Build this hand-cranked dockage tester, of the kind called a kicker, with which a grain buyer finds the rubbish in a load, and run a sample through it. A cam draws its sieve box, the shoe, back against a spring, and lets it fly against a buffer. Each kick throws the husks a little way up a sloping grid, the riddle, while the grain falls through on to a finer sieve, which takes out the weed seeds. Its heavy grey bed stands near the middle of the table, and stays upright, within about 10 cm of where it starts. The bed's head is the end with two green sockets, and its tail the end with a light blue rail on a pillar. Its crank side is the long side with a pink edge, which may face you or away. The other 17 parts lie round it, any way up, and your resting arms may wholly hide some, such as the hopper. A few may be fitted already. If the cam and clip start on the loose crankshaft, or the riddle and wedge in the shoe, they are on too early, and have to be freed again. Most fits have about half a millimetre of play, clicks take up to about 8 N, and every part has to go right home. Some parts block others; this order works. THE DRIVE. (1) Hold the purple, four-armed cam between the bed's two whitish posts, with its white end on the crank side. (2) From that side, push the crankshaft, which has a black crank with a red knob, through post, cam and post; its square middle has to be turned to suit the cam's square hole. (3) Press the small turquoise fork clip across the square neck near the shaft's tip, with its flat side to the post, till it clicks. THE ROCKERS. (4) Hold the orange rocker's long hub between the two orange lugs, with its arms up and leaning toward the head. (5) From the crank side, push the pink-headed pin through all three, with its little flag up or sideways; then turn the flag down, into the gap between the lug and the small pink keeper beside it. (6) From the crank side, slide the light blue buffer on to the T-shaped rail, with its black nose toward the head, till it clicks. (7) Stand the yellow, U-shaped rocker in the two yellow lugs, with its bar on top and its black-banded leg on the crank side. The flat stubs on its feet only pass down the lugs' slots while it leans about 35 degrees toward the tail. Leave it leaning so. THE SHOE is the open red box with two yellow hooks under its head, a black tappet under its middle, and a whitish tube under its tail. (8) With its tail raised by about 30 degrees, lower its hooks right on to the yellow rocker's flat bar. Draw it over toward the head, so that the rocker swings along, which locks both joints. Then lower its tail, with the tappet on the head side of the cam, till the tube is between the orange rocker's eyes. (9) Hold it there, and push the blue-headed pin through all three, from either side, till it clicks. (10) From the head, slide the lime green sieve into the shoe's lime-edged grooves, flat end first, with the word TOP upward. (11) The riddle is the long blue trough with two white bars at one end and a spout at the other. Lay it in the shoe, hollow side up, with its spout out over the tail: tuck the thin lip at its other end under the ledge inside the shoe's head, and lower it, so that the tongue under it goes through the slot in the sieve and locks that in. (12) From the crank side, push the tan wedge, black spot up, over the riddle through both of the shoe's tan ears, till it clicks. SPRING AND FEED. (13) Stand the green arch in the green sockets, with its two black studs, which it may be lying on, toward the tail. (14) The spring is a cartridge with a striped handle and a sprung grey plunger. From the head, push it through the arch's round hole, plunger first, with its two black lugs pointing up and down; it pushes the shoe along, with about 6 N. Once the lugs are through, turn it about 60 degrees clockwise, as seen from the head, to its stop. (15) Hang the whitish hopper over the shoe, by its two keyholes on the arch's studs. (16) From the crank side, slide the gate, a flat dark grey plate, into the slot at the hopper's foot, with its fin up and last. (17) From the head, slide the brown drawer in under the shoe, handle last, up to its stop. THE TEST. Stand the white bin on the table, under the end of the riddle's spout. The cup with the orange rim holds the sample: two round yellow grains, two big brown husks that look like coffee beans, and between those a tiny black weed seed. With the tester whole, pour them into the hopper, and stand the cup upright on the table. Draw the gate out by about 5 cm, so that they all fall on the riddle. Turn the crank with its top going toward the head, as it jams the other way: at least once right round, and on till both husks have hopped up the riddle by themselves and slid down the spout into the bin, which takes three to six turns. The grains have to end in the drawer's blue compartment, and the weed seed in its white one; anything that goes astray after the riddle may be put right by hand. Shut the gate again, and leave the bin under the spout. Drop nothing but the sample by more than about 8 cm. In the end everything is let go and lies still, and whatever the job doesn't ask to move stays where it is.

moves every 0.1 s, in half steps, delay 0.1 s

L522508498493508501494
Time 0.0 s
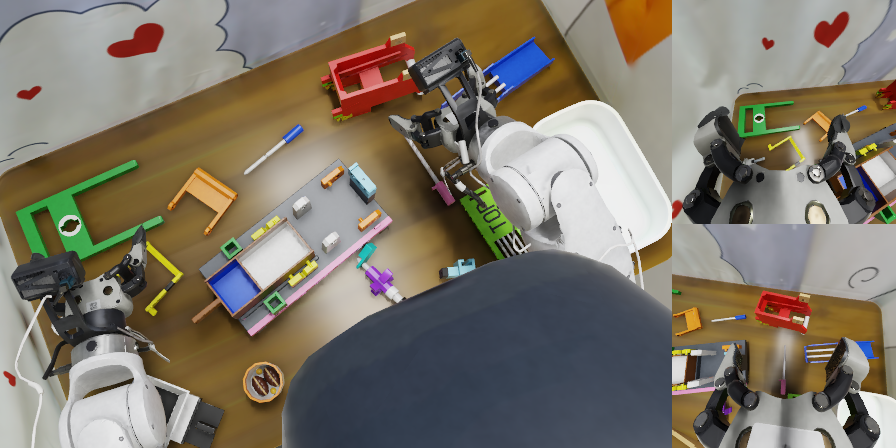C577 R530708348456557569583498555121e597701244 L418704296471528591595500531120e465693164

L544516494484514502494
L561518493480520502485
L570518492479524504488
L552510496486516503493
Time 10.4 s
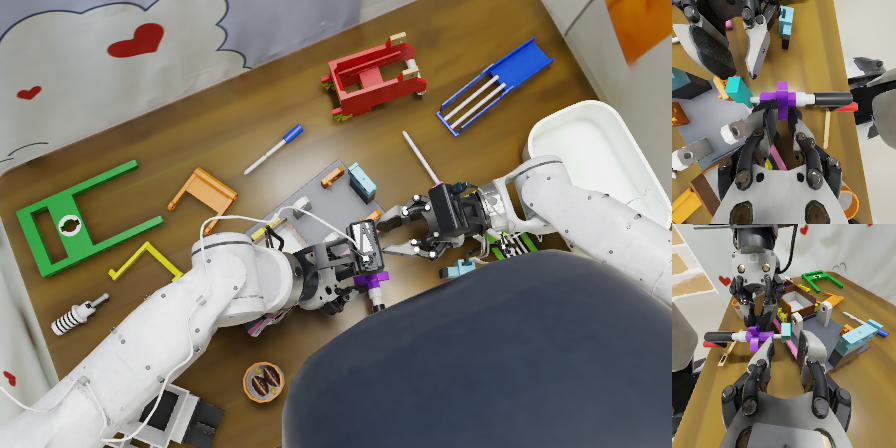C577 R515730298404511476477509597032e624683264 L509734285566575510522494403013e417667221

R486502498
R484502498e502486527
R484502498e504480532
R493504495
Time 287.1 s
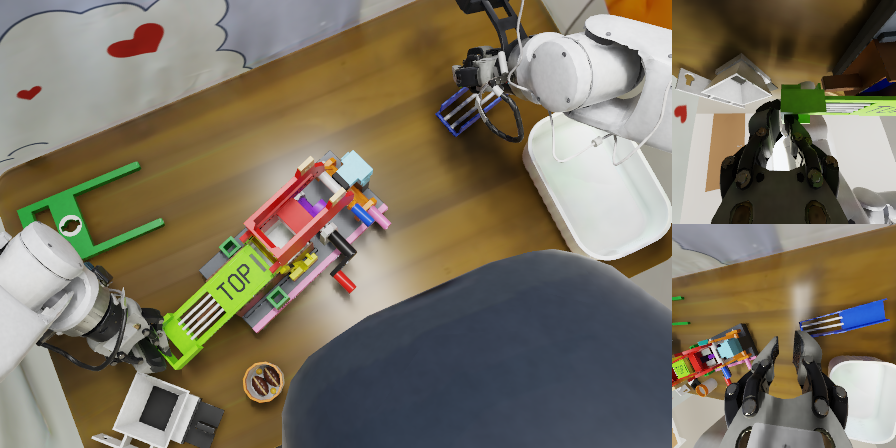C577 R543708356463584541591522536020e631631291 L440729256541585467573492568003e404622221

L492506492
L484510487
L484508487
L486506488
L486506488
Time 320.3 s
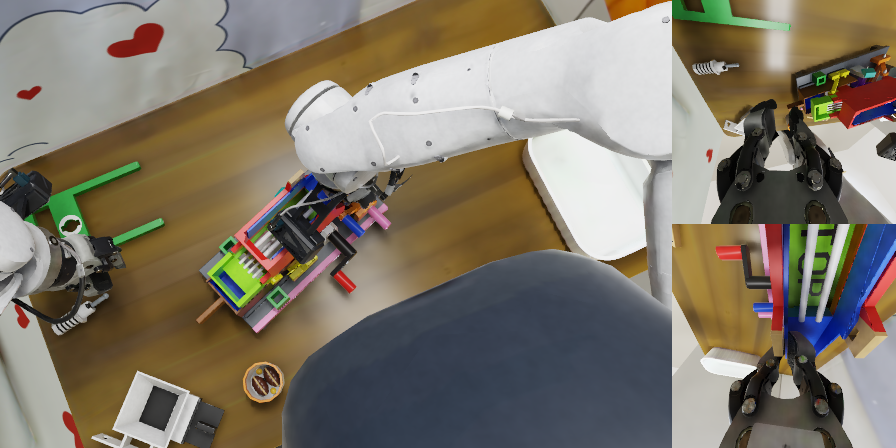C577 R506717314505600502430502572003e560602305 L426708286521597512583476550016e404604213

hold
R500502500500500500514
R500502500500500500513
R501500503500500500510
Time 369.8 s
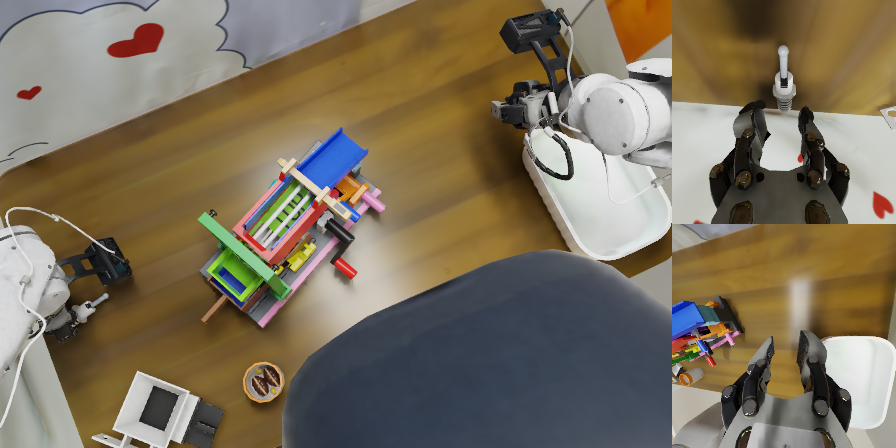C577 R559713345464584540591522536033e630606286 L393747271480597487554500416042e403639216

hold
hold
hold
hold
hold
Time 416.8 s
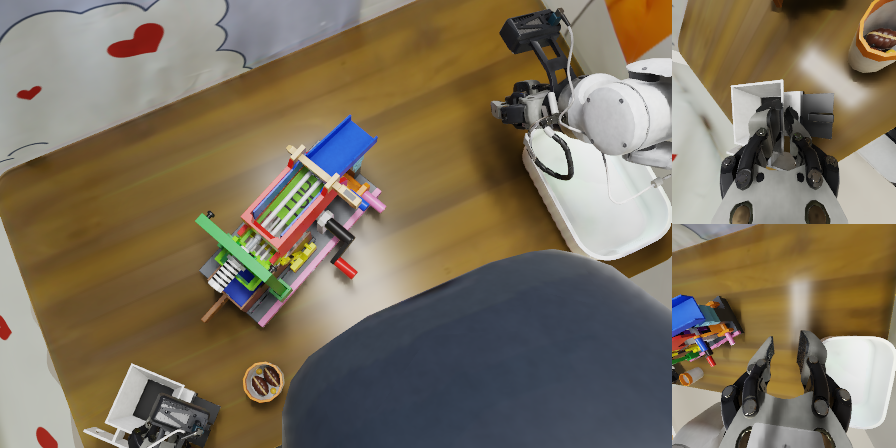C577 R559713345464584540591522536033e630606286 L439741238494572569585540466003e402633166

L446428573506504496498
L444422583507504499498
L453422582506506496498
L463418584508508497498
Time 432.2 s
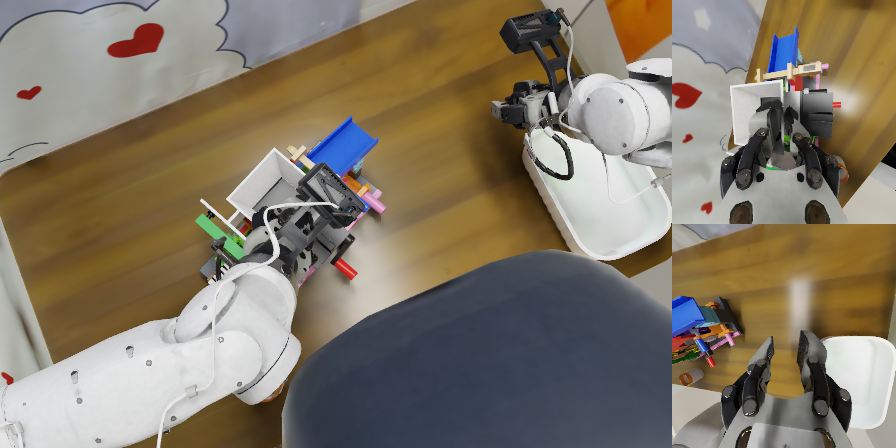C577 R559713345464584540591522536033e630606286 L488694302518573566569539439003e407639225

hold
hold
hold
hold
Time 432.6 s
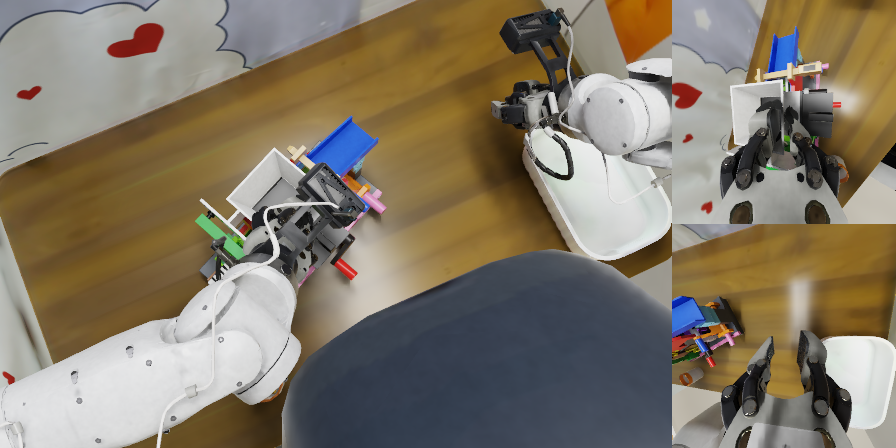C577 R559713345464584540591522536033e630606286 L488694302518573566569539439003e407639225

hold
L498502499
L496504498
L496504498
L496506498
L496508498
L496508498
L496510498
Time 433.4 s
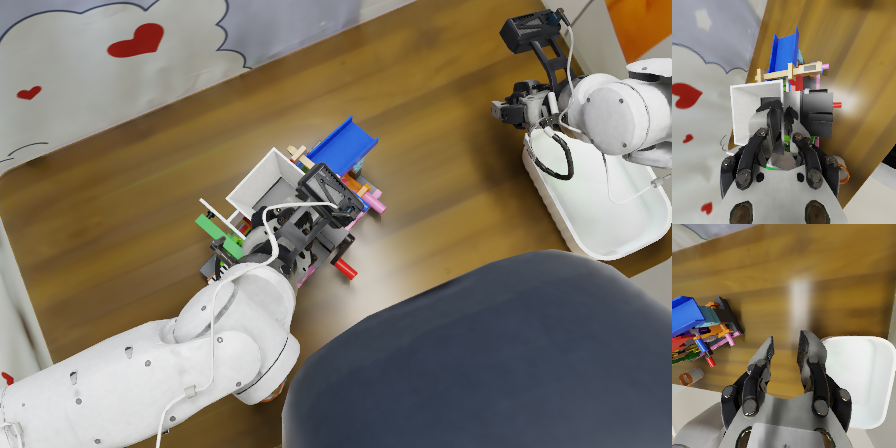C577 R559713345464584540591522536033e630606286 L488694302518572567569539439003e407639224

L496512498
L496512498
L494510498
L496508498
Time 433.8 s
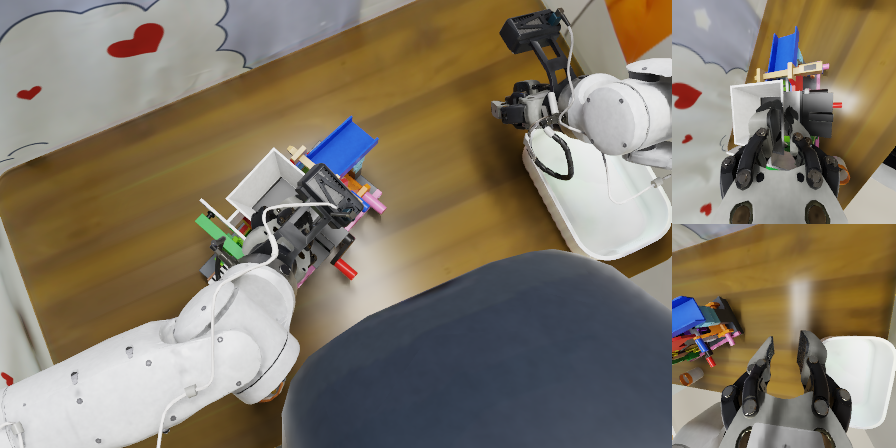C577 R559713345464584540591522536033e630606286 L487695302518572567569539439003e407640224

L496508498
L496508498
L496508498
L496508498
L496508498
L496508498
L496508498
L500506500
L503504503
L504500502501500498498
L504492500
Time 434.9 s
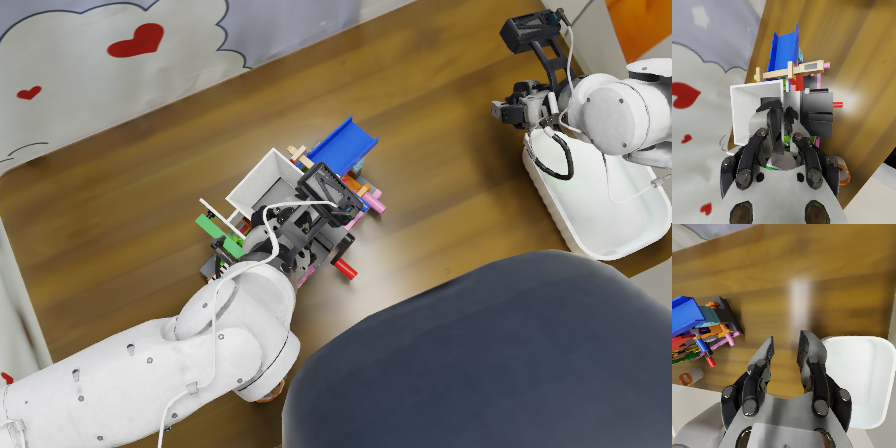C577 R559713345464584540591522536033e630606286 L487696302518573566569539439003e407640225

L505488498
L508484497
L504488500
L504494500
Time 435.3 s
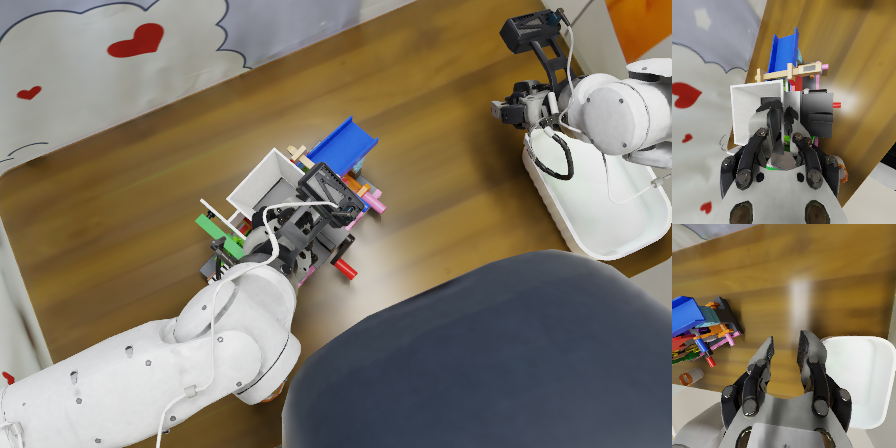C577 R559713345464584540591522536033e630606286 L488694302518573566569538439003e407639225

L504498502
L504498502
L504498502
L504498502
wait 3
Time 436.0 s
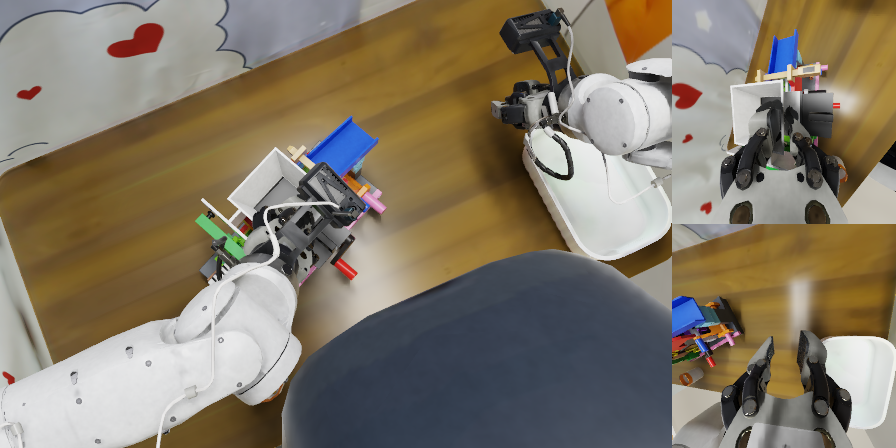C577 R559713345464584540591522536033e630606286 L488694302519572566569538439003e407639225

hold
L498498499
L499496497
L497498497
L493498495
L493500495
L496500494
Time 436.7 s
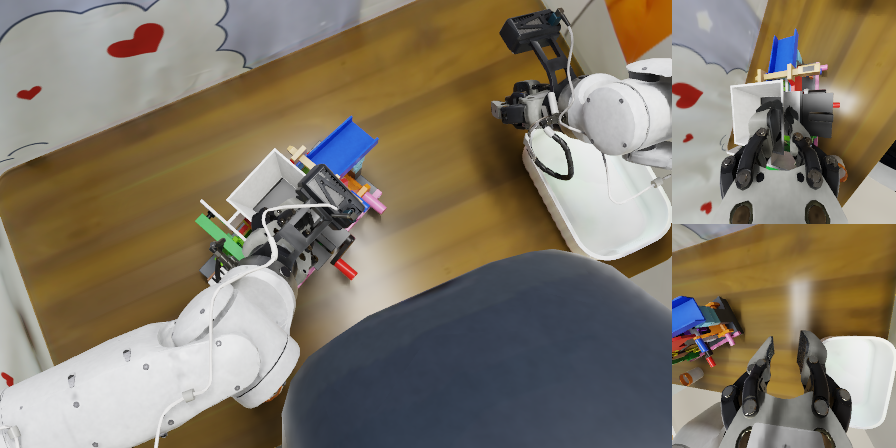C577 R559713345464584540591522536033e630606286 L488693301519572567569538439003e406639224

L494500493
L500500500
L500500500
hold
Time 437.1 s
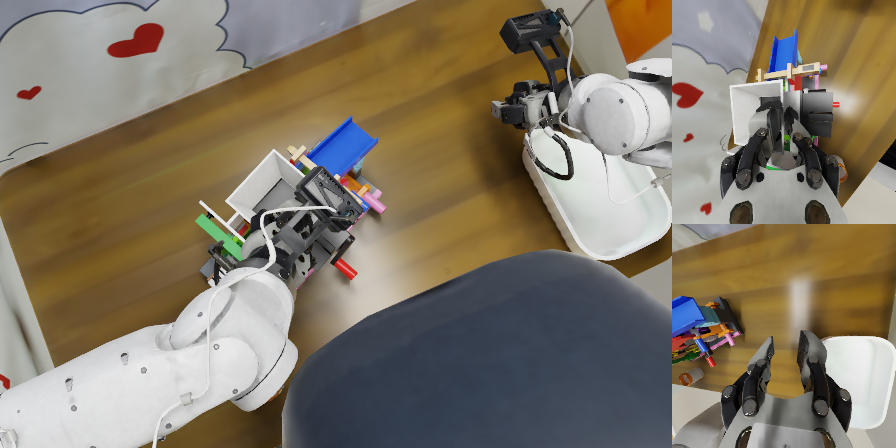C577 R559713345464584540591522536033e630606286 L488693301519572567569539439003e406639223

hold
hold
hold
hold
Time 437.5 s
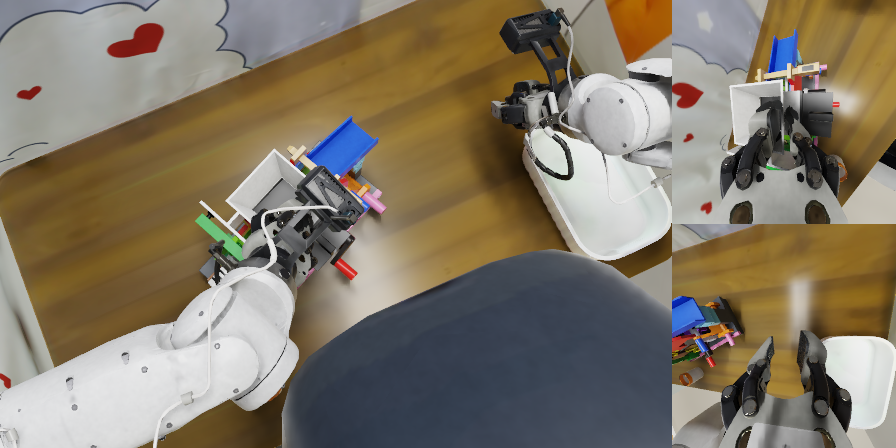C577 R559713345464584540591522536033e630606286 L488693301519572567569539439003e406639224

hold
hold
hold
hold
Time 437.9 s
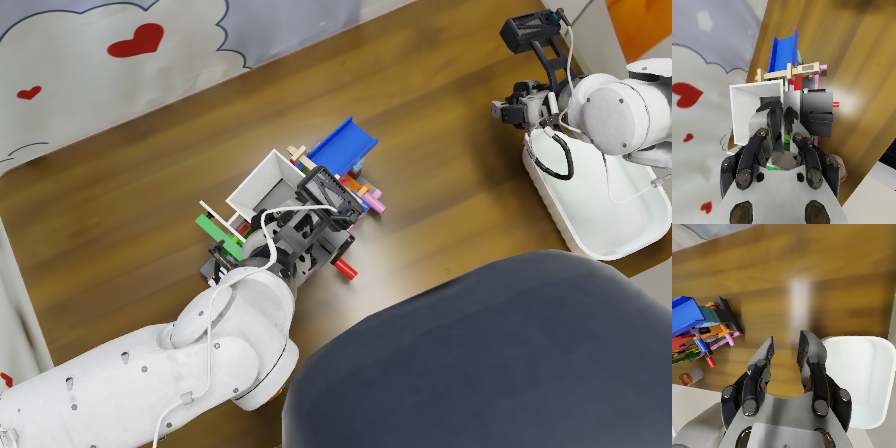C577 R559713345464584540591522536033e630606286 L488693301519572567569538439003e406639224

hold
hold
hold
hold
hold
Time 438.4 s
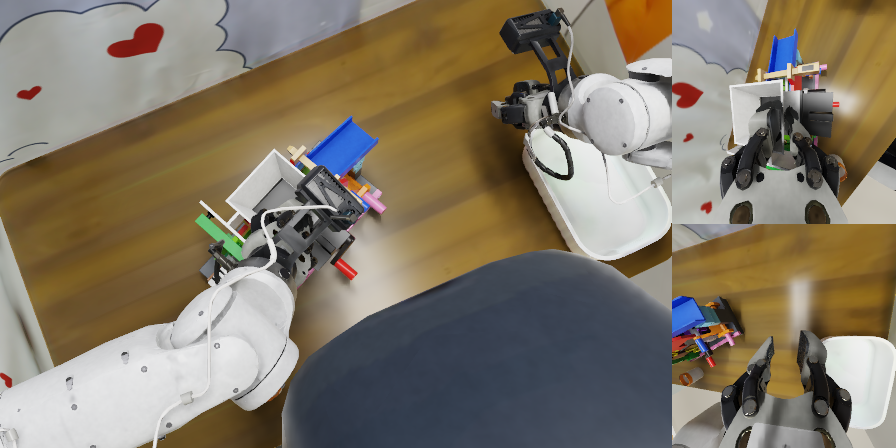C577 R559713345464584540591522536033e630606286 L488693301519572567569538439003e406639224

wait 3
R480502481500492506500
R460504462497484512500
R450506449497480512500
R448504448497480512500
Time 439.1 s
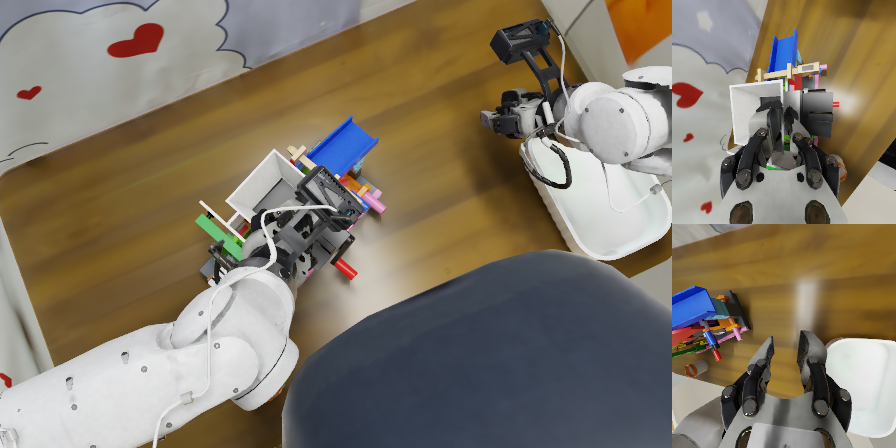C577 R554714340456582536586527543033e631607286 L488693301519572567569538439003e406639224

R450504449497480512500
R452504450497480512500
R449504446496480514500
R450504449497480512500
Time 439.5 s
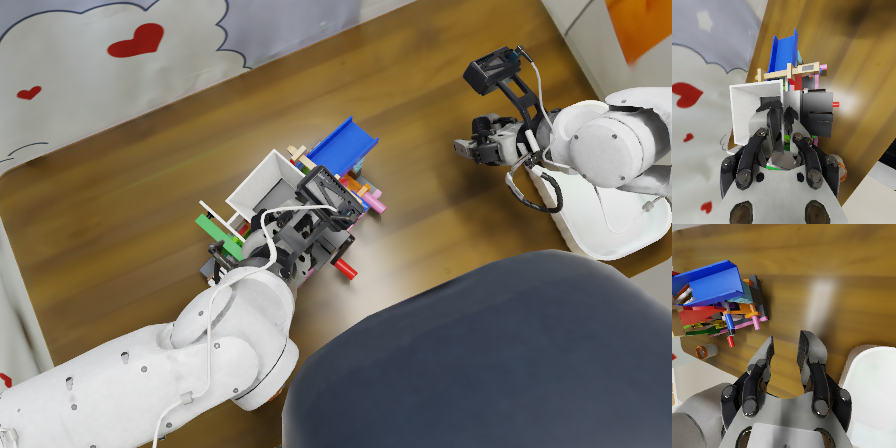C577 R543714330445578528576535555033e631610287 L488693301519572567569538439003e406639224

R450506449497480512500
R447504445497480512500e496526514
R450506444497480512500e496526516
R452504450496480514500
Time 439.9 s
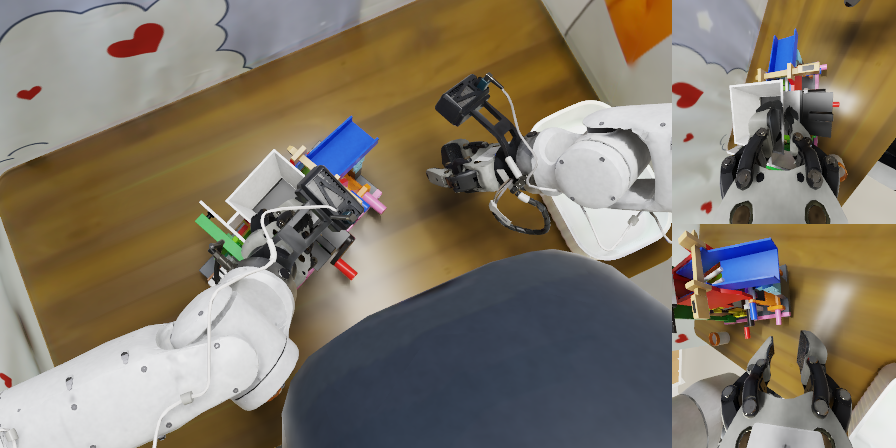C577 R534715321436574519566540564033e630613290 L488693301519572567569538439003e406639224

R459506457496484509500
R469506465498488506500
R473504471500488506500
R480502476500490506500
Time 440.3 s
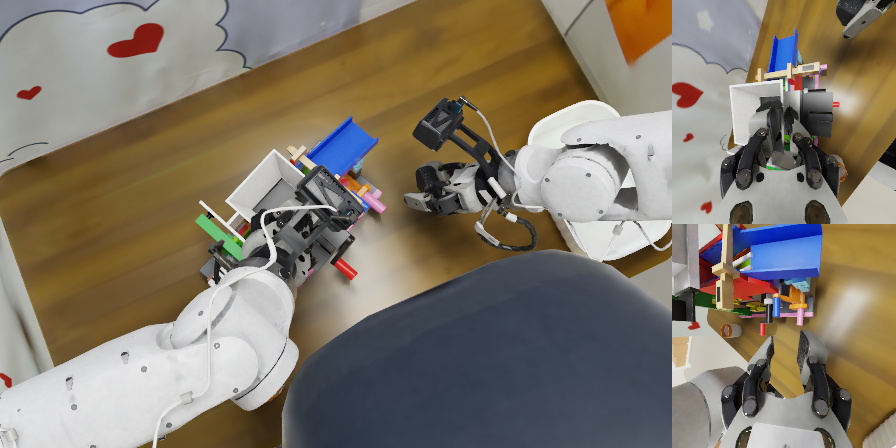C577 R525715311428569509553547571033e626616294 L488693301519572567569538439003e406639224

R485502483498494504500
R488502488499496502500
R488502488499494502500
R488500488498494504500e498510504
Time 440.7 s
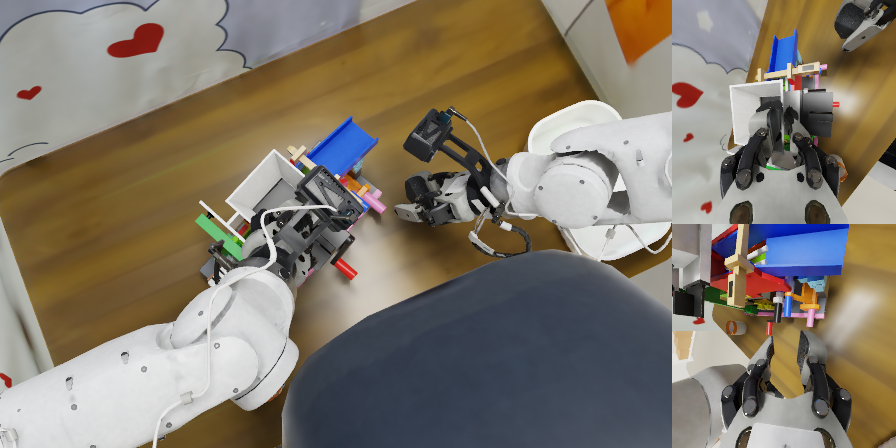C577 R522715308426567506549548572033e625616296 L488693301519572567569538439003e406639224

R489500491e499510502
R489502489499496502500
R491502490
R495500496
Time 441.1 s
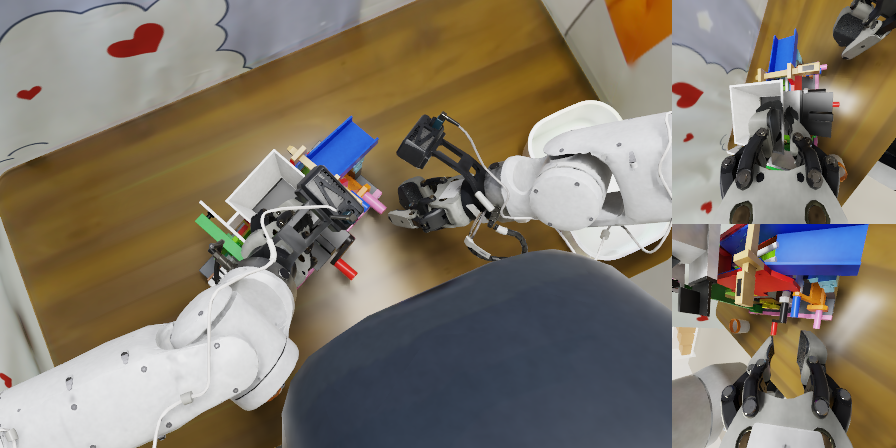C577 R520715305425566502546550574033e624617297 L488693301519572567569538439003e406639224

R498500499
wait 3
L500502500
hold
L500502500
L498502499
L497502497
L497502497
L499504497
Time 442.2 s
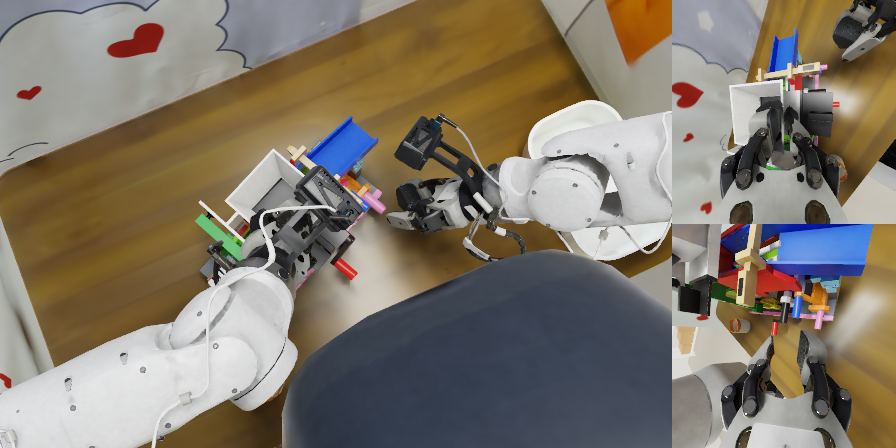C577 R519716305425566502545550574033e623617297 L488693301519572567569538439003e406639223

L499504497
L499504497
L499504497
L499504497
L499504497
L499504497
L500504500
hold
L501504503
L501504503
L503502503
hold
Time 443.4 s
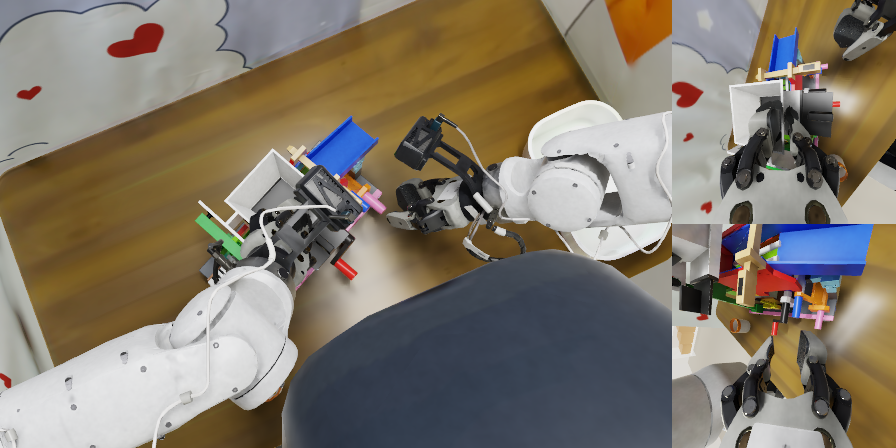C577 R519716305425566502545550574033e623617297 L487693301519572567569538439003e406639224

hold
hold
hold
hold
hold
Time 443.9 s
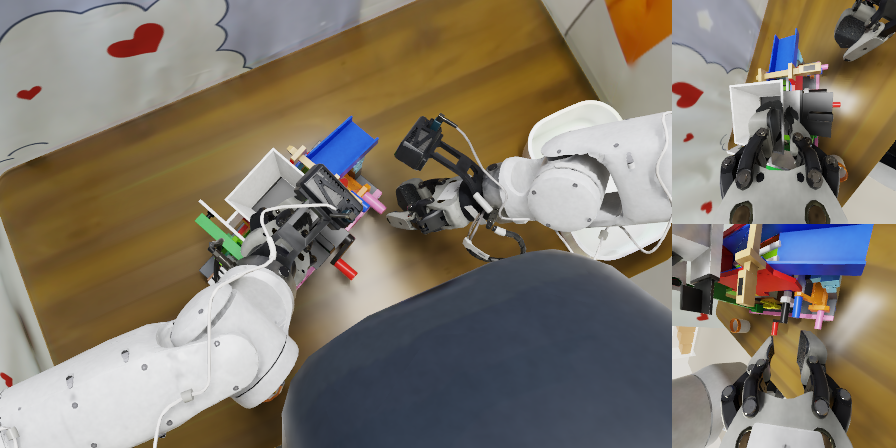C577 R519716305425566502545550574033e623617297 L487693301519572567569539439003e406639224

hold
L501500498
L502500496
L500500494
L499500493
L496500494
L494500493
L495500491
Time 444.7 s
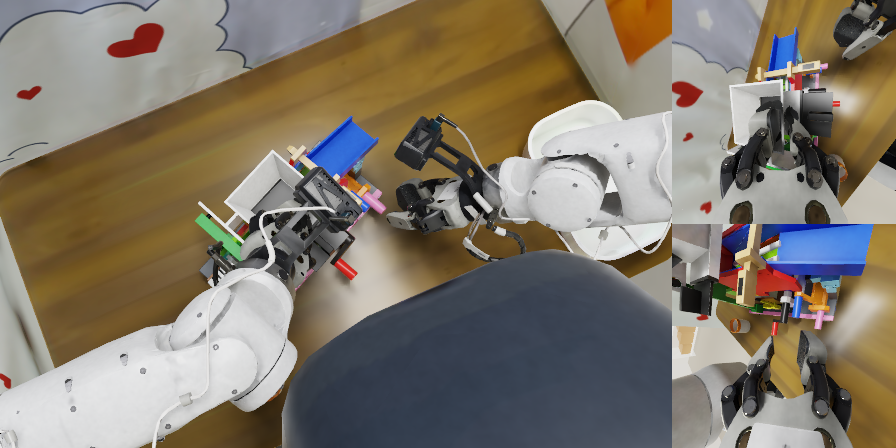C577 R519716305425566502545550574033e623617297 L487693301519572567569539439003e406639223

L497500492
L498500495
hold
hold
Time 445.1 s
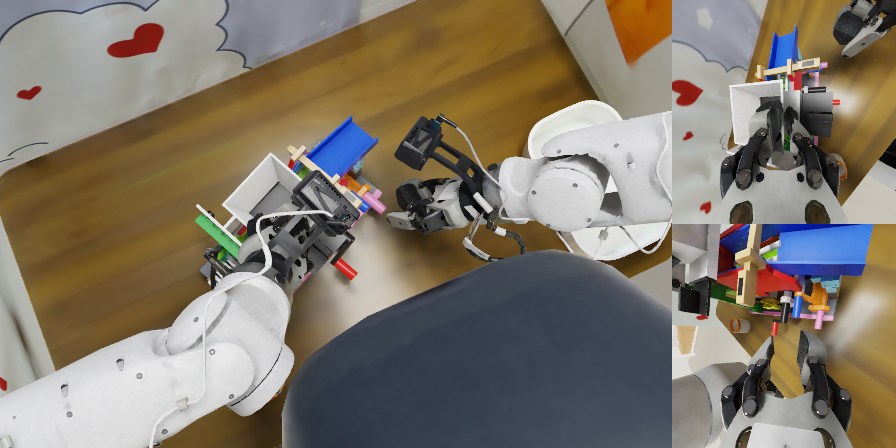C577 R519716305425566502545550574033e623617297 L487693300519572567569539439003e405639222

hold
hold
hold
hold
hold
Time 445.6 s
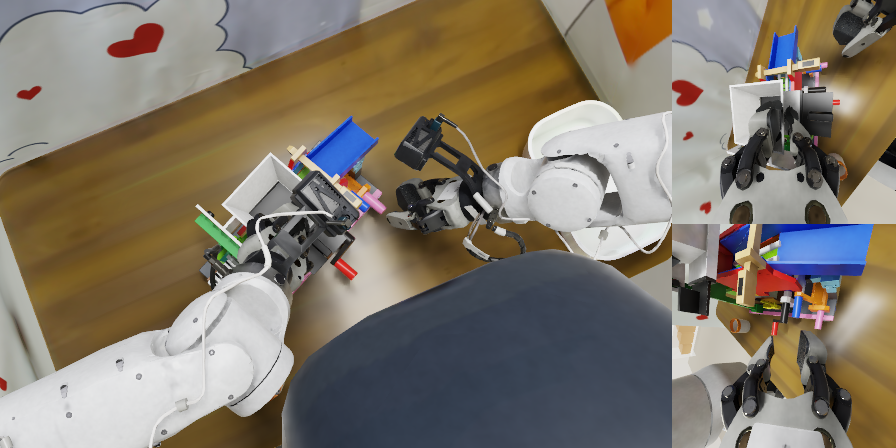C577 R519716305425566502545550574033e623617297 L487693300519572567569539439003e405639222

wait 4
L498502499
L498506499
L498508499
L498510499497500501498
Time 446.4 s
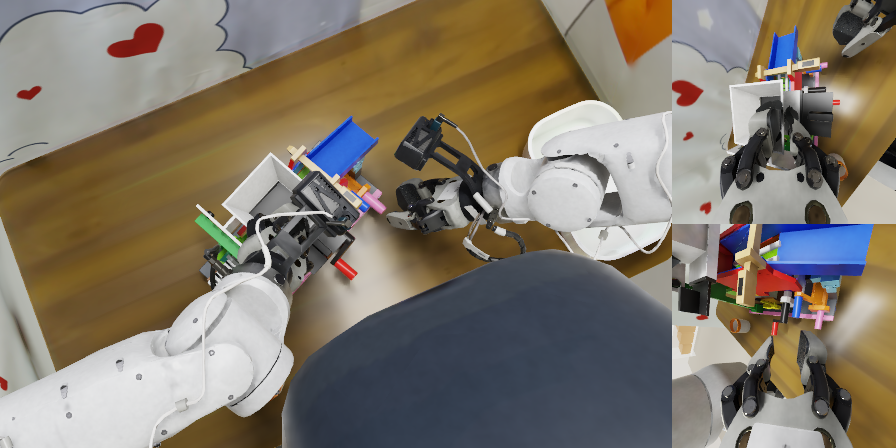C577 R519716305425566502545550574033e623617297 L487693300519572567569539439003e405639222

L498512499
L498514499
L498516499
L498516499
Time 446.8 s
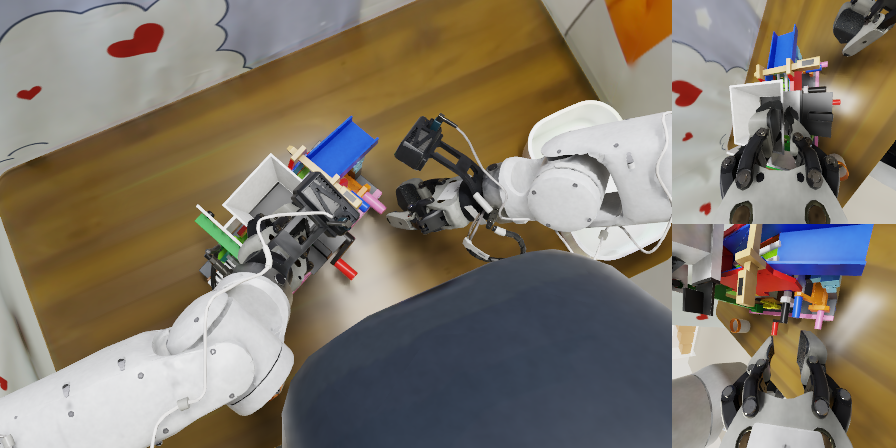C577 R519716305425566502545550574033e623617297 L487695300519572567569539439003e405639222

L499514497
L499514497
L499512497
L499510497
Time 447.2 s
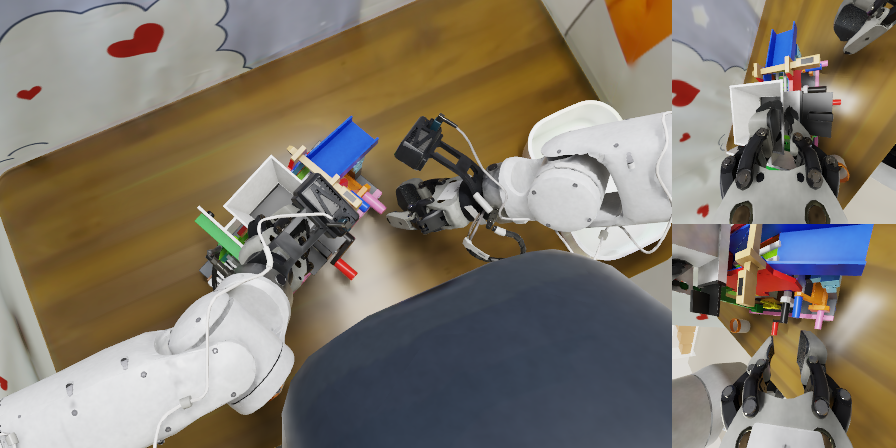C577 R519716305425566502545550574033e623617297 L487696300519572567569539439003e405640222

L499508497
L499506497
L499506497
L499506497
L499506497
L499504497
R520504498504494495500 L500504500499500502522
R539508495507486488500 L500502500500500500522
R558512496510482482500 L501496503500500500516
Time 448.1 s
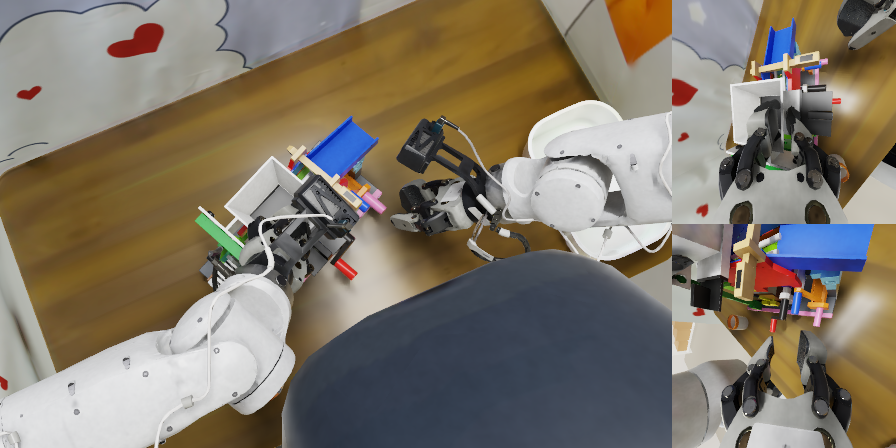C577 R522716304426568501544547577033e624617296 L487697300519572566569539438015e406640222

R567514495513480479500 L499494502
R544508499507490488500 L499492502
R542506498507488488500e517492479 L500480496
R562514496510480480500 L498468490
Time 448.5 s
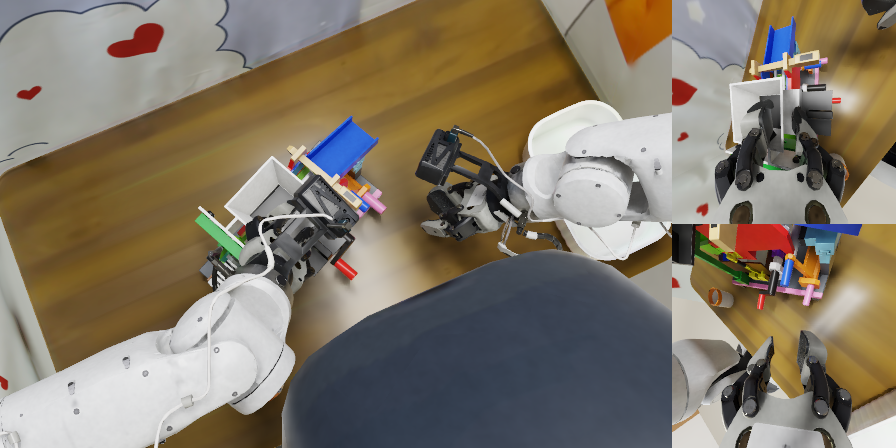C577 R533719303435576497539536585033e627613292 L486697299518573566569538438024e405640222

R544508499508488486500 L497474492
R546508500508488486500 L494468484500504496500
R563512494510480480500 L492456473495508491500
R546510498507488483500 L492462484499506493500
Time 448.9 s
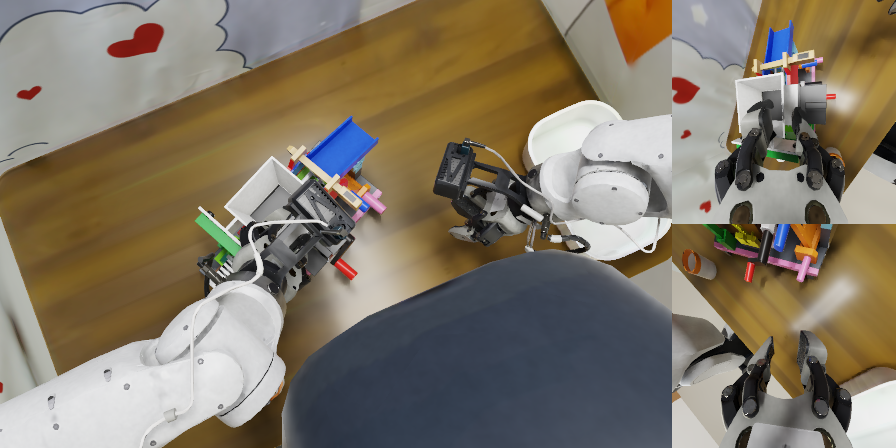C577 R544722302445584495532527591033e628609289 L485692295521574564568535436024e403637218

R546510498507488483500 L492466484496512490508
R563514494510480480500 L490468468487520484508
R547510496508486486500 L485470485494510489505
R547510496506486485500 L481480479495512487508
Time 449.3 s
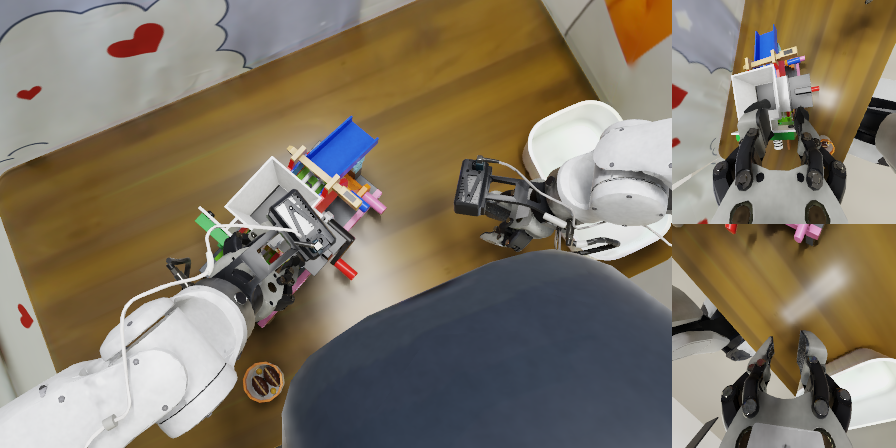C577 R555724301457590495524517595033e626603288 L484686289534576556564525427031e399634207

R563514494510480480500 L481486457488522482507
R547510496507488483500 L474490474492512488500
R541508495506490485495 L476504470495510491511
R552510496509484484495 L478518450494518489511
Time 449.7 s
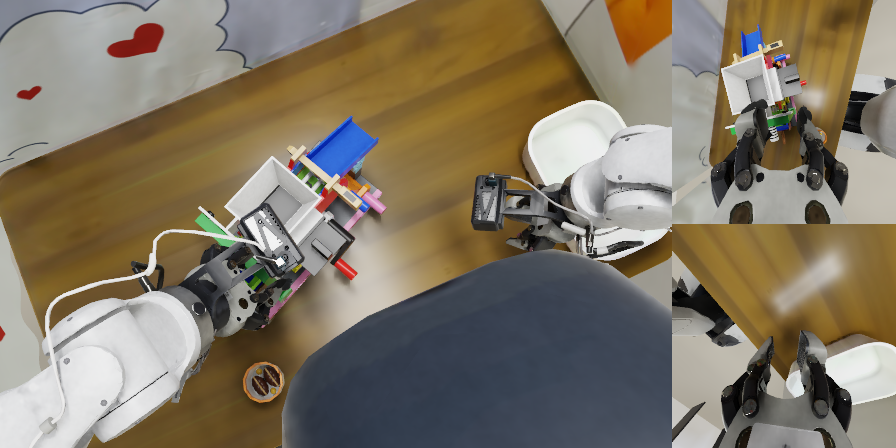C577 R564726300467594495516511598033e624599288 L481684283546575547557515420038e397632197

R551510493507486483500 L474520452493514491507
R547510496506486485500 L475530457493510495511
R550510495509484484500 L475540455495512496509
R552512494509486484500 L476548449496512494505
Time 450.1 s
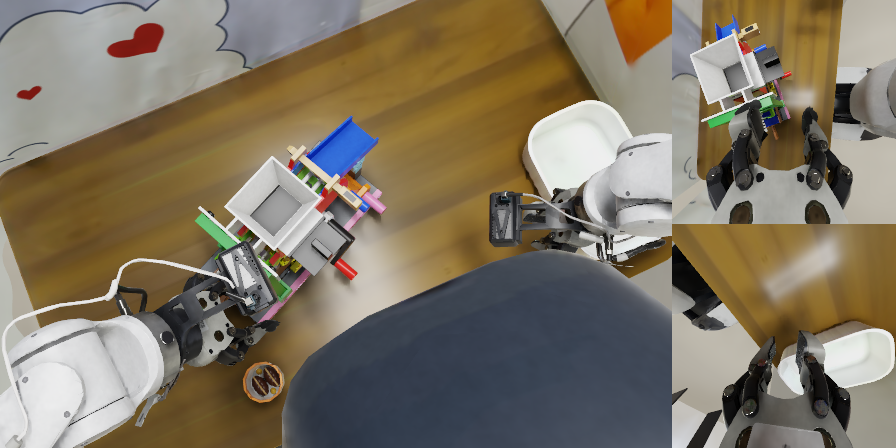C577 R575728300479598499505502600029e621595288 L477690272557574537547508412054e397630185

R532508492502492490500 L483530469497506497500
R533508494503492488500 L486534472498504499509
R545510497506486485500 L484546465500508500509
R553512492507484483500 L482558456496510498506
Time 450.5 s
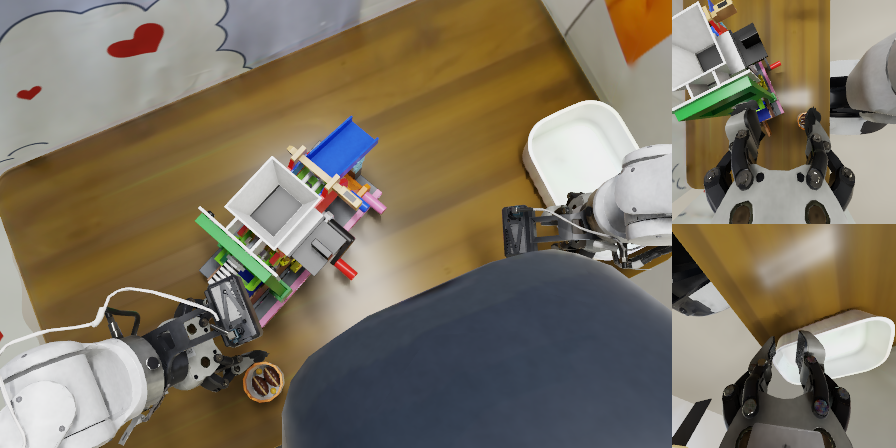C577 R583730300487599502496497600029e618593289 L473697265560573532541507409062e398630178

R535508493505492489500 L487536473498506499500
R534508490505492489500 L488538476498504499508
R545510495506488485500 L488552471500508500508
R552512489505486483500 L486564462497508501505
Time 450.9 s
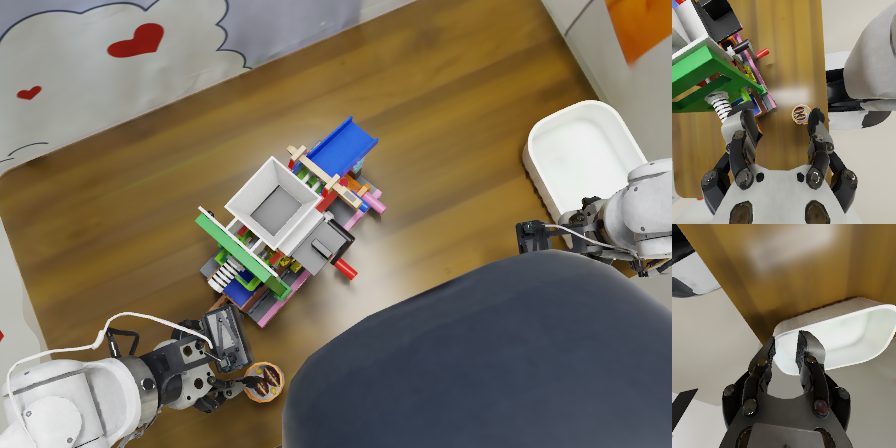C577 R591732299496600507487493599029e616593290 L471707258562573528535506407070e399631175

R534508492505490489500 L493540475
R534508490502490490500 L493542480498506499506
R546510493506488485500 L491556479498510499506
R555512493508486482500 L492568473496510498500
